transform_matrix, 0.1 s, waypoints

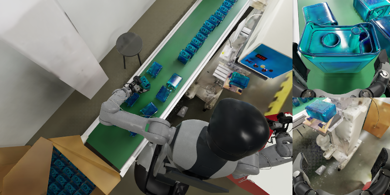R 360 -452 239, 89 36 -28, 38 -93 1, 121. L 351 435 79, 76 -58 -30, -61 -79 0, 120. Camera -46 295 1290, 23 8 -97, 31 -95 0
right matrix: 0.255 0.375 0.891 0.360 0.113 -0.927 0.358 -0.452 0.960 0.010 -0.279 0.239; gripper: 0.121
left matrix: 0.238 -0.607 0.758 0.351 -0.181 -0.794 -0.580 0.435 0.954 0.001 -0.299 0.079; gripper: 0.120

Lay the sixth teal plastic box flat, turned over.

left matrix: 0.346 -0.604 0.718 0.328 -0.258 -0.797 -0.547 0.452 0.902 0.004 -0.432 0.093; gripper: 0.121
